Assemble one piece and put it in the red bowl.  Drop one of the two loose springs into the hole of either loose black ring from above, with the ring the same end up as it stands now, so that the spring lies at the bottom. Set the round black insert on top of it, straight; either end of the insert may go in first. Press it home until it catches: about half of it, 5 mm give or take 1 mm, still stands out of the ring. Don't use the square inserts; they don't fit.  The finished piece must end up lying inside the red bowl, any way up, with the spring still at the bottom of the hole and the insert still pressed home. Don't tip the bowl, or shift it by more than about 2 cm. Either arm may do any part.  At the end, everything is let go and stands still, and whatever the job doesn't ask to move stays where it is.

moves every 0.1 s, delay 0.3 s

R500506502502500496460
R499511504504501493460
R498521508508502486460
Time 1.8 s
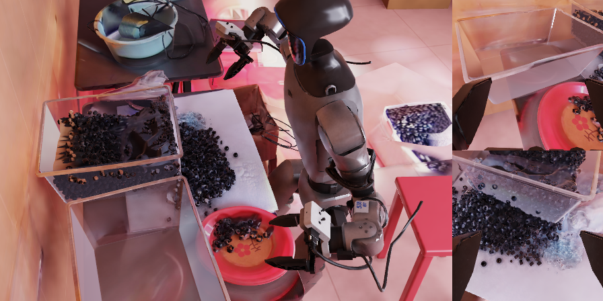C543 R494693533432559456446501584082e554691545 L520697398405526516515495599082e577707427

R497528511511503482467
R496536514513503478479
R497540515514504476492e482477515
R497544516514504474500e476479513
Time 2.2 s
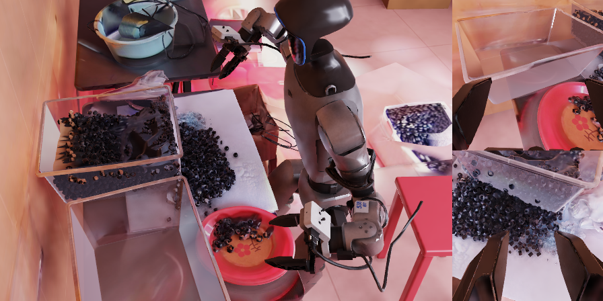C543 R493698535439568460447502585031e553688547 L520697398405526516515495599082e577707427

R498546514513503473500
R498547514513504475500
R499546515513504476500
R500544515512504479500
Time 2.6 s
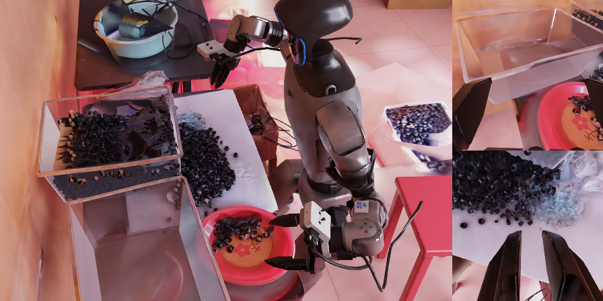C543 R492710540457587474450501587017e548681552 L520697398405526516515495599082e577707427

R499541515512503481500
R499538511510502485500
R497534509509501488500
R497530507506501493500
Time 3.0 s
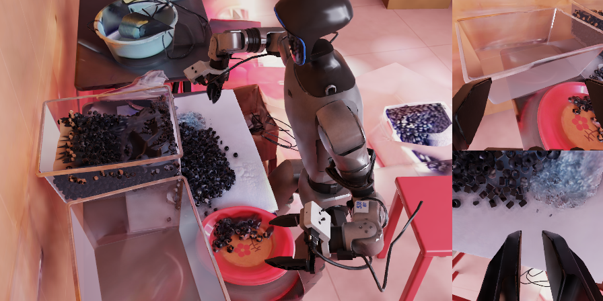C543 R491728544486598489454503589017e535680552 L520697398405526516515495599082e577707427

R496525504504500496500
R495518503
R493512502
R493506502
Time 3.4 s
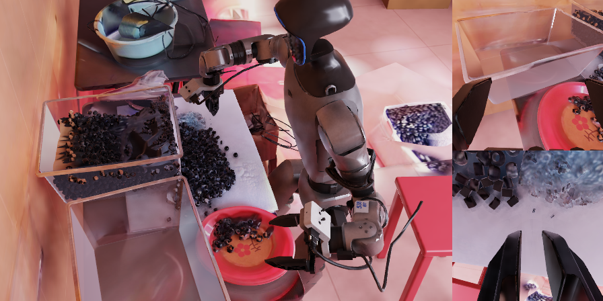C543 R491740546500600497456503590017e528683548 L520697398405526516515495599082e577707427

R493502500
R492499500
R493498499
R493497500
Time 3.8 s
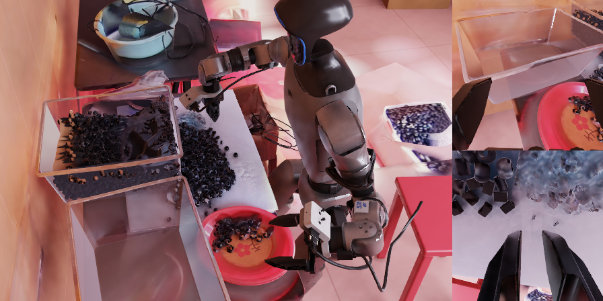C543 R492745547502600499456502590017e527686546 L520697398405526516515495599082e577707427

R493496499
R493496499
R493497500
R493497499
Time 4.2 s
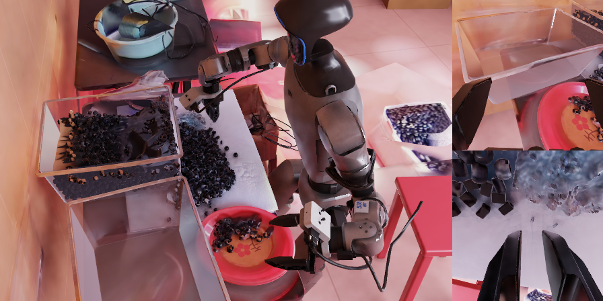C543 R492746547502600499456502590017e527686546 L520697398405526516515495599082e577707427

R493497499
R493496499
R493496499
R493496499
R493496499
R493496499
R493496499
R494497500
R496498500
R497498501
R498498501
R498498501
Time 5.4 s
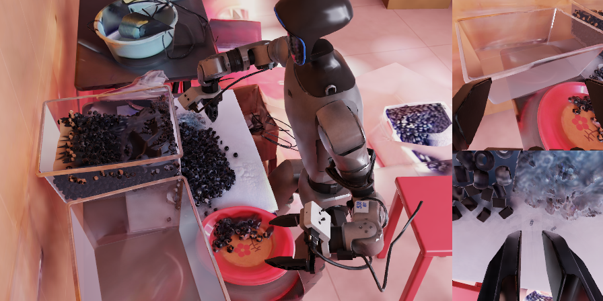C543 R490745547501600499456501590017e527686546 L520697398405526516515495599082e577707427

R498498501
R498499501
R498499501
R498498501
R498498501
R498499501
R498500500
R498501500
R497502499
R498503499
R498504499
R499504499
R499504499
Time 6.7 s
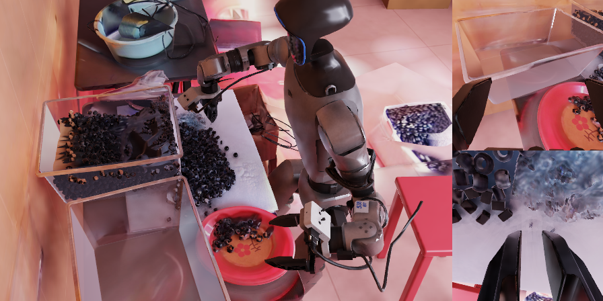C543 R490746546500600499456501590017e526686546 L520697398405526516515495599082e577707427

R499503499
R499503499
R500504500
R500503500
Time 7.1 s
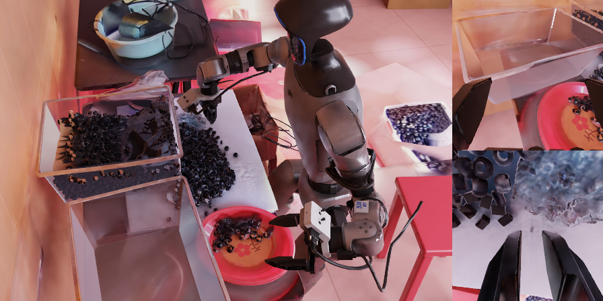C543 R490747546500600499456501590017e526687545 L520697398405526516515495599082e577707427

R500503501
R501503501
R501504501
R502504501
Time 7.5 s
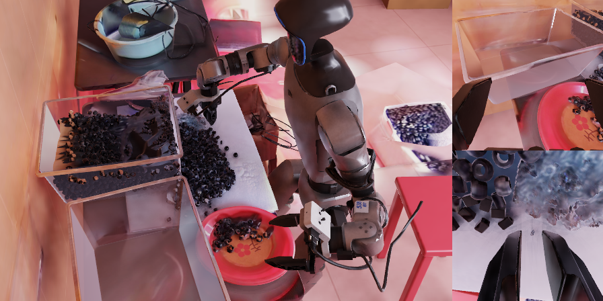C543 R489748546500600499456501590017e526688545 L520697398405526516515495599082e577707427

R502504501
R502503501
R502503501
R502504502
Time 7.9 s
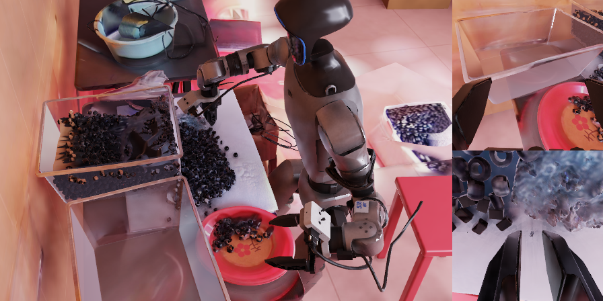C543 R490749546500600499456501590017e526688545 L520697398405526516515495599082e577707427

R502504502
R500500500
R500500500
R501499500
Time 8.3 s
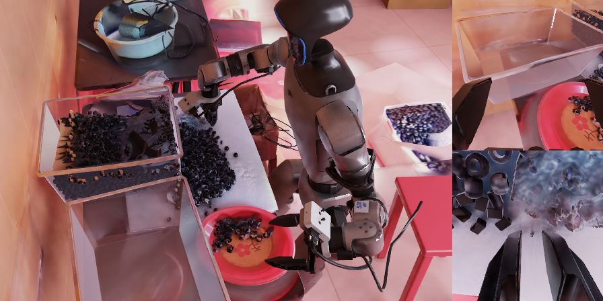C543 R490749547500600499456501590017e527688545 L520697398405526516515495599082e577707427

hold
R501500500500500500494
R501501500500500500494
R501501500500500500492
R501501500500500500493
R501501500500500500495
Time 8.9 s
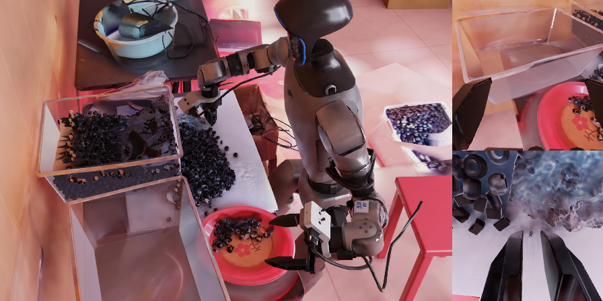C543 R490749547500600499455500590013e527688545 L520697398405526516515495599082e577707427

hold
hold
hold
R501501500500500500504
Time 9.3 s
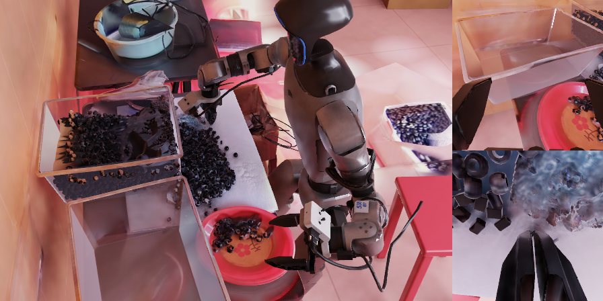C543 R490749547500600499455500589002e527688545 L520697398405526516515495599082e577707427

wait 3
R500495500500497500508
R501489500500494500500
R502480495500488499500
R503473488499484500500
R509479475499481499500
R514487464498480499500
R515494459498479499500
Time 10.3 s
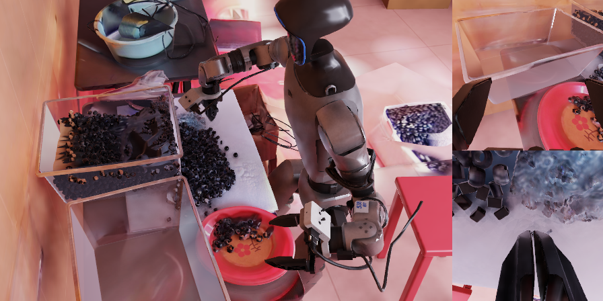C543 R490745547499600501448498585003e528686547 L520697398405526516515495599082e577707427

R516497461499478499500
R516499464500479499500
R515501466500480500500
R513503470500483499500
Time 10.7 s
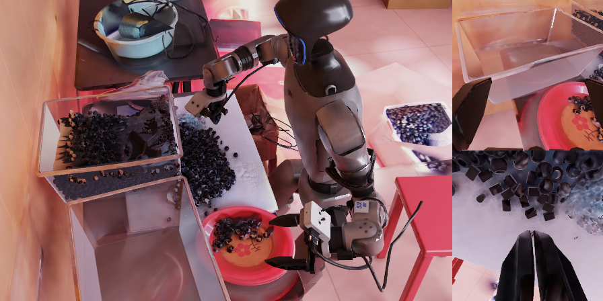C543 R494741535500600499429501570003e529684548 L520697398405526516515495599082e577707427

R511504474500485499500
R509504480501488499500
R509505484501490499500
R506504490501493500500
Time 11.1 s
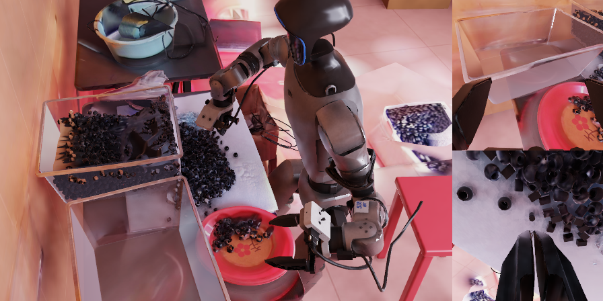C543 R499741525500600498416501554003e528685547 L520697398405526516515495599082e577707427

R504503494500495500500
R502501497
R501500498
hold
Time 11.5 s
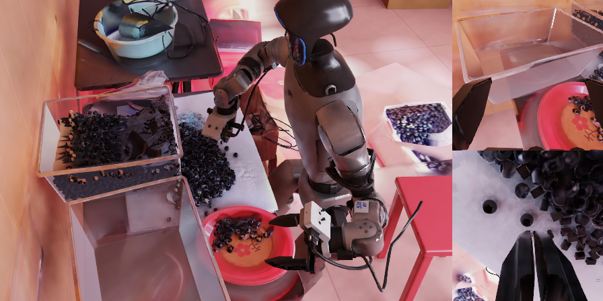C543 R501743519501600499410501543003e526687545 L520697398405526516515495599082e577707427

hold
hold
hold
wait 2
R500501500
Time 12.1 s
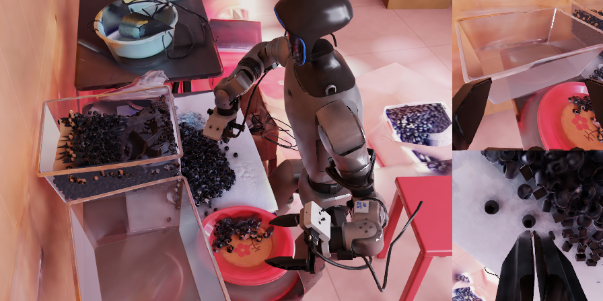C543 R502743519501600499409501542003e526687545 L520697398405526516515495599082e577707427

R501502499
R501503499
R502504500
R502505501
R501505501
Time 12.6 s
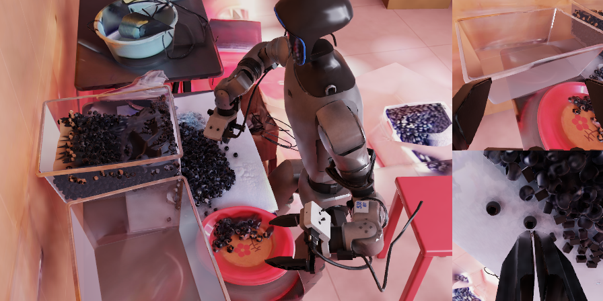C543 R502743518501600499409501541003e526687545 L520697398405526516515495599082e577707427

R501505500
R501505500
R501505500
R501504501
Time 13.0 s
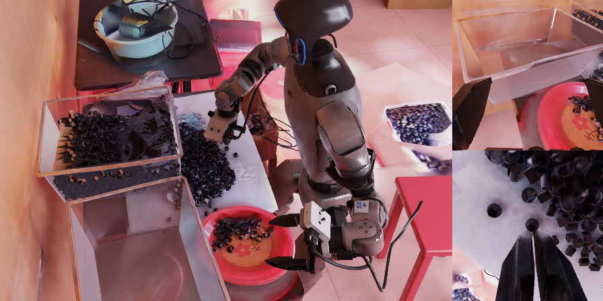C543 R502744518500600499409501541003e526688545 L520697398405526516515495599082e577707427

R501503501
R501503501
R501502501
R501502501
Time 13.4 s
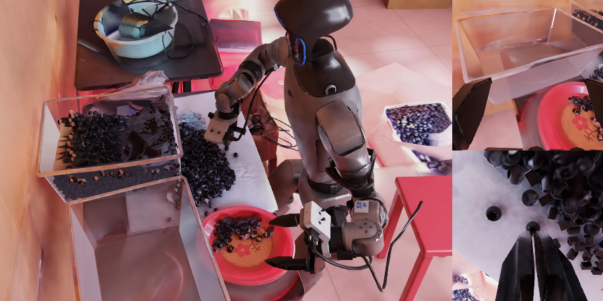C543 R502745518500600499409501541003e527689544 L520697398405526516515495599082e577707427

hold
hold
hold
R500501501
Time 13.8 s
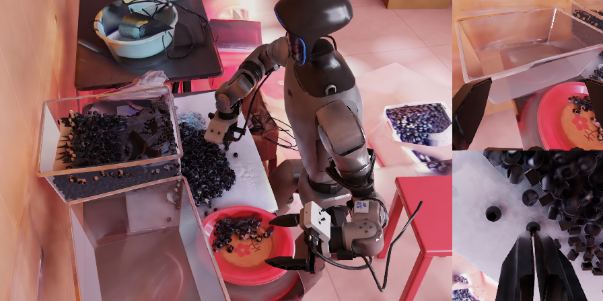C543 R502746518501600499409501541003e527689544 L520697398405526516515495599082e577707427

R499501501
hold
hold
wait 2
R500500500500500500514
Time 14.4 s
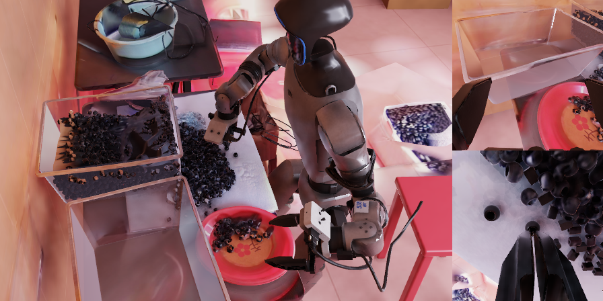C543 R502746518501600499409501542003e527689544 L520697398405526516515495599082e577707427

R500500500500500500514
R500500500500500500509
hold
hold
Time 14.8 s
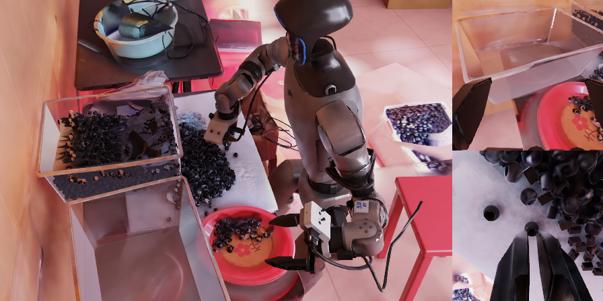C543 R502746518501600499409501542011e527689544 L520697398405526516515495599082e577707427

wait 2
R500496500
R500492500
R497489504
R495489508
R493492512
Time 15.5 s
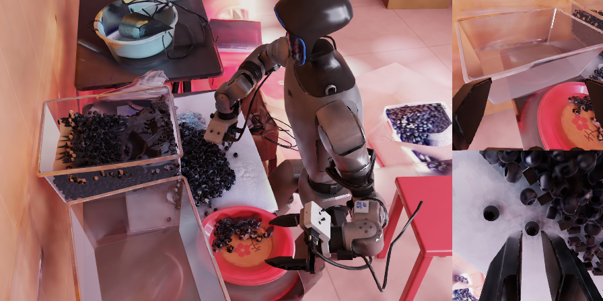C543 R502746518500600499409501541015e527688544 L520697398405526516515495599082e577707427

R491495513
R493501513
R494505510
R497509505
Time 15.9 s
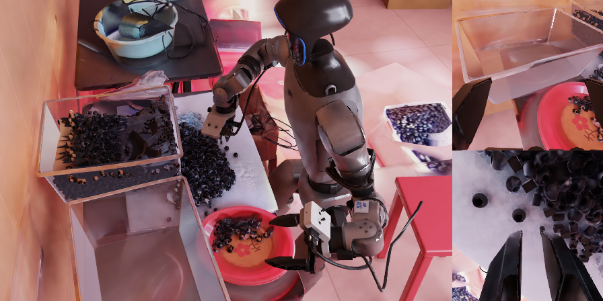C543 R500743522499600500409499541015e526686546 L520697398405526516515495599082e577707427

R498510503
R500510501
R501509501
R500505502
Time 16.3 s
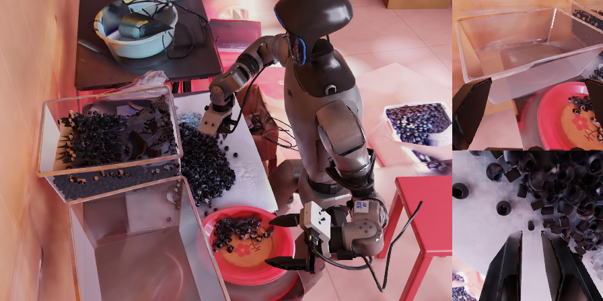C543 R498745524500600499409500541015e527684547 L520697398405526516515495599082e577707427

R500503502
R500502502
hold
hold
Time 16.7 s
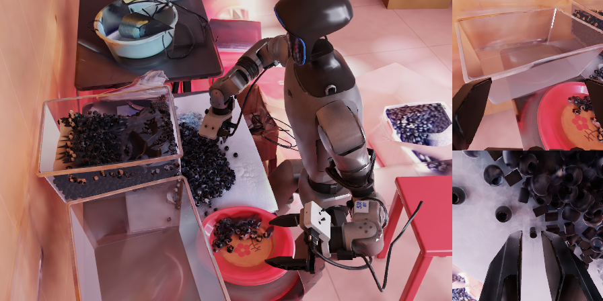C543 R498747524501600498409501542015e527686547 L520697398405526516515495599082e577707427

hold
hold
R500500501500501500494
R500500500500501500494
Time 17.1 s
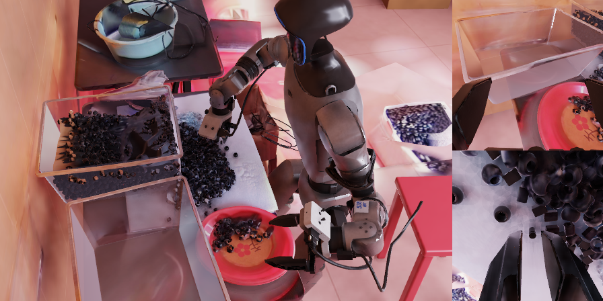C543 R498747525501600499409501542015e528686547 L520697398405526516515495599082e577707427

R500500500500500500492
R499499500500500500494
R499499501500500500495
hold
hold
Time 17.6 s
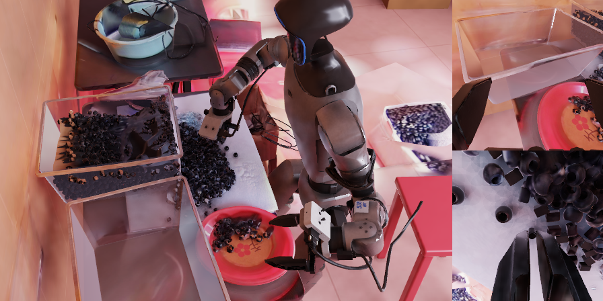C543 R499748524501600499409502542006e528686547 L520697398405526516515495599082e577707427

hold
R499495501500500500504
R499490501
R500484498
R502481494
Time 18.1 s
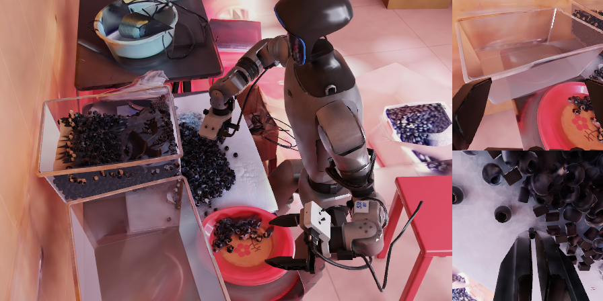C543 R498748525501600499409501542004e528686547 L520697398405526516515495599082e577707427

R506486488
R509492485
R510497484
R511500486
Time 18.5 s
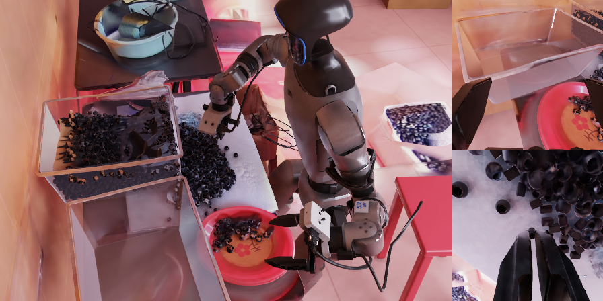C543 R498743524500600499409500541004e527684547 L520697398405526516515495599082e577707427

R507501491
R504501494
R501500497
R501500498
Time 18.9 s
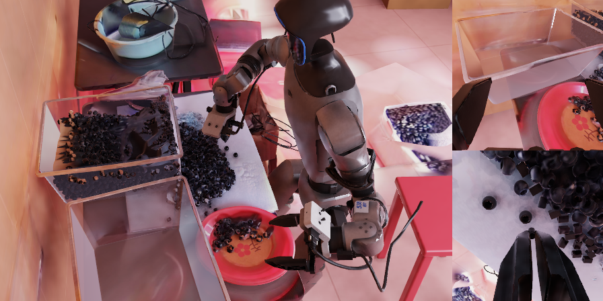C543 R501742519501600498409502542004e526686546 L520697398405526516515495599082e577707427

hold
hold
hold
hold
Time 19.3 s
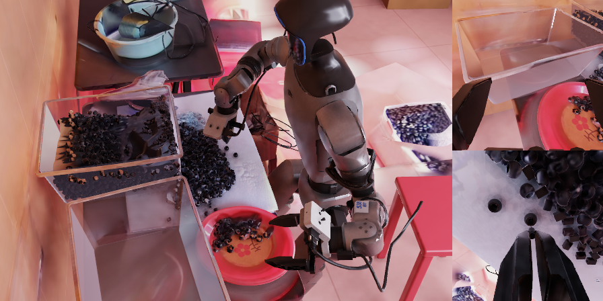C543 R502742518501600498409502542004e526687545 L520697398405526516515495599082e577707427

R501501499
R500503499
R500503499
R500504500
R500504500
R500504500
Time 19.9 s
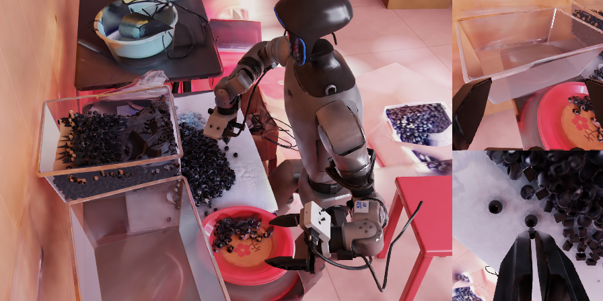C543 R502742518501600498409502542004e526687545 L520697398405526516515495599082e577707427

R500503500
R501503500
R500504500
R500504500
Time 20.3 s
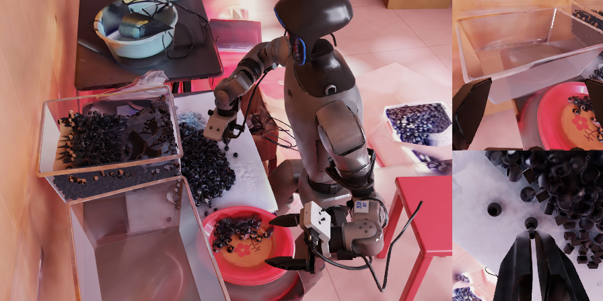C543 R502743518501600498409502542004e526688545 L520697398405526516515495599082e577707427

R500504501
R500504500
R501504500
R501504500
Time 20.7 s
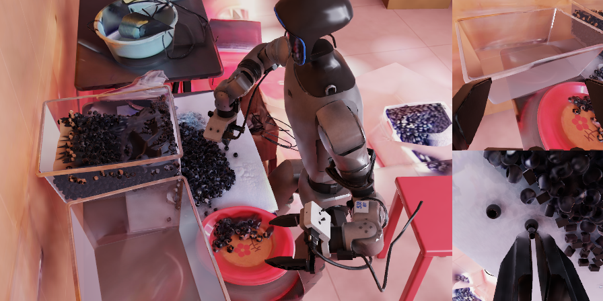C543 R502744518501600499409501542004e526688544 L520697398405526516515495599082e577707427

R500504501
R500504500
R501505500
R501504500
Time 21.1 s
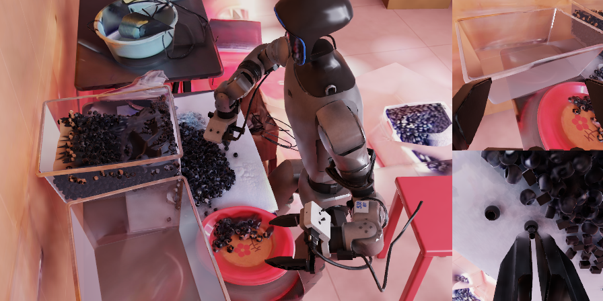C543 R502745518501600499409501542004e526688544 L520697398405526516515495599082e577707427

R501504500
R500504500
R500502500
R500500500
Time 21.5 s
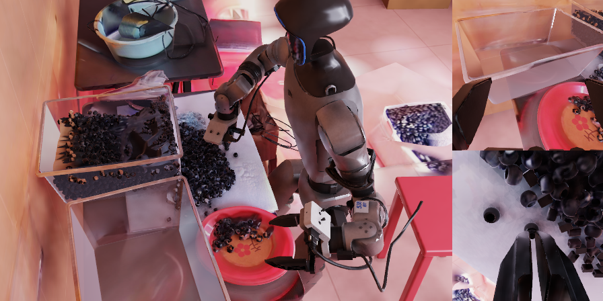C543 R502746518501600499409502542004e527689544 L520697398405526516515495599082e577707427

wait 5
R500491498498498500500
R500483496496496501500
R502472482493494502500
R504467469490492502500
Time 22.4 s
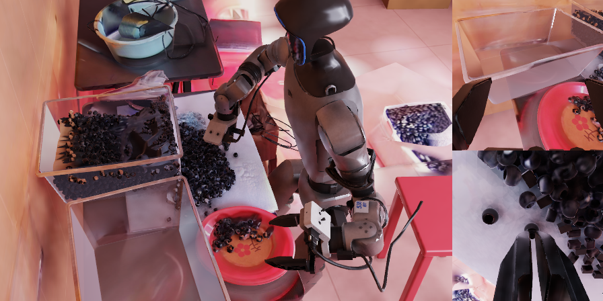C543 R502747518501600499409501542004e527689544 L520697398405526516515495599082e577707427

R506473451485488501500
R507485463492493501500
R509490455493493501500e465488484
R513492443493492500500e458494471
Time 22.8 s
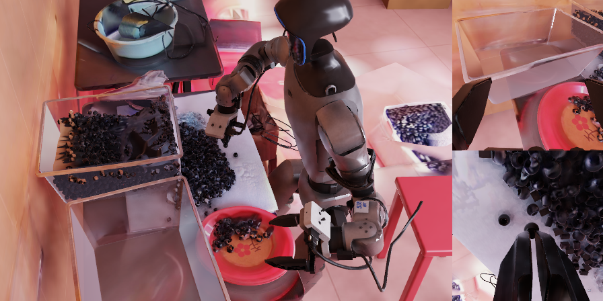C543 R501738511498599490406501533004e524686544 L520697398405526516515495599082e577707427

R520491422489489498500e458506454
R525492409487487497500
R526495412487487496500
R519501428492491498500
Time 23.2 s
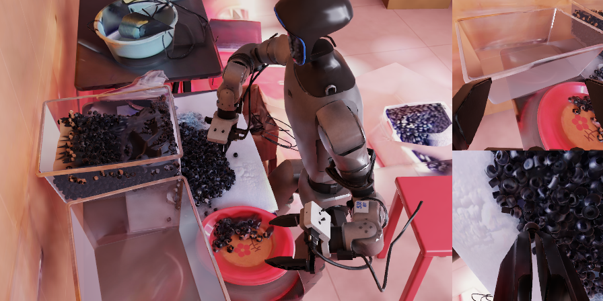C543 R500735499493598482403498526004e517686541 L520697398405526516515495599082e577707427

R512502431493492500500e486500447
R507504434494494502500e488493449
R506507439495496502500
R509511443496497500500
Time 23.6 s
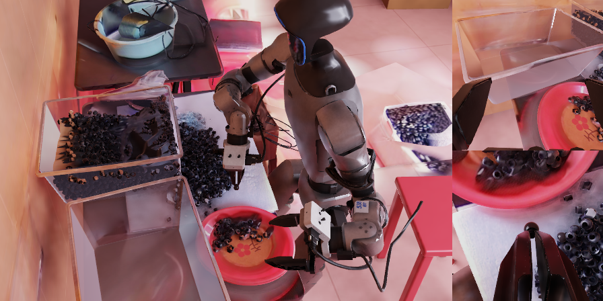C543 R508733468499594465400503509004e507692519 L520697398405526516515495599082e577707427

R505512449
R502517461
R501521469
R500521480
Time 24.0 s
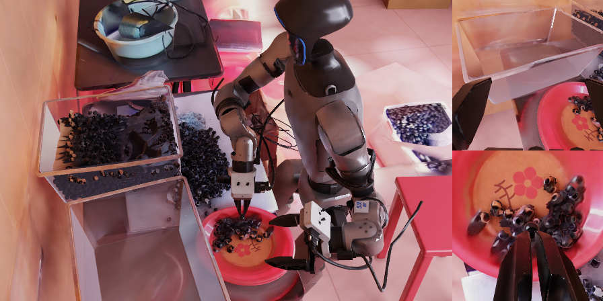C543 R511735443500591458400501502004e505690500 L520697398405526516515495599082e577707427

R499518485
R499511491
R500506493
R501500495
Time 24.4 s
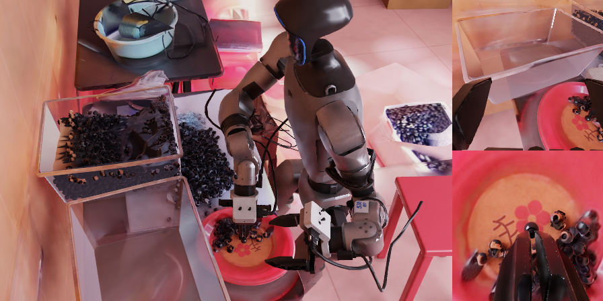C543 R511742434499591459400501503004e507689491 L520697398405526516515495599082e577707427

R503498495
R502497496
R503497496
R503497496
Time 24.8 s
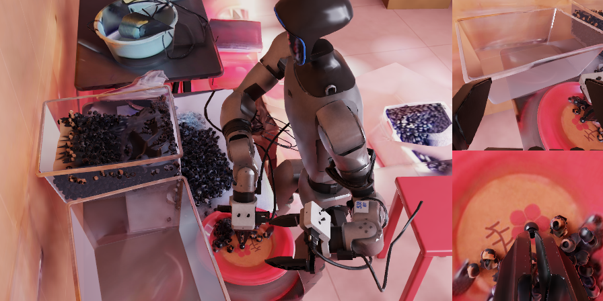C543 R511745433499591459400500503004e508689490 L520697398405526516515495599082e577707427

R503497496
R502497496
R502497496
R502497496
R502497496
R502497496
R501498497
R501498497
R501498497
R501498497
R501498497
R501498497
R501497497
R501498497
R501498498
R500498498
R501498498
R501498498
R501498498
R501498498
R501500498
R500501498
R500502499
R500503500
R500504500
R500504500
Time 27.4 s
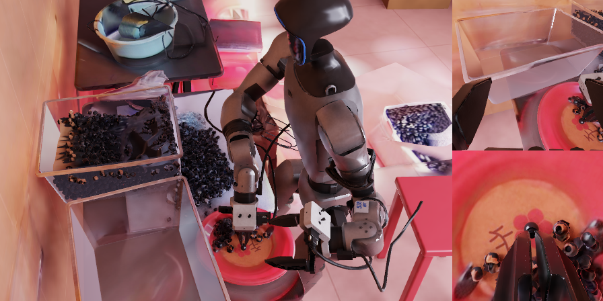C543 R512745431499591458400500503004e509689489 L520697398405526516515495599082e577707427

R501504500
R501504500
R501505500
R501505500
